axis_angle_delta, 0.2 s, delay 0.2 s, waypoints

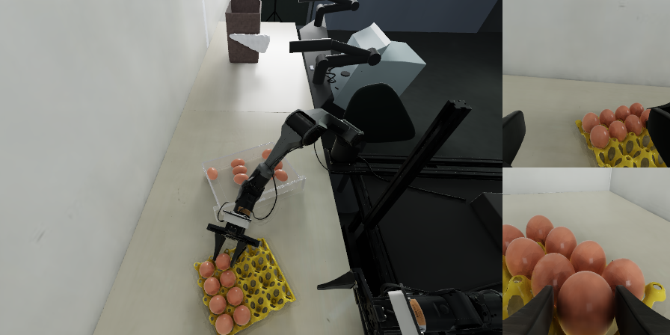R 417 151 63, 29 92 -25, 95 -30 0, 46. L 185 309 224, 99 8 -12, 9 -99 5, 98. Camera 330 399 736, 3 -66 -75, -100 -5 0

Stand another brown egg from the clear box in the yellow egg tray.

right position: 0.1 0.0 0.1; rotation: 0.12 -0.75 -0.65 0.3; gripper: 5.2
left position: 0.0 0.0 0.0; rotation: -0.97 -0.01 -0.23 0.1
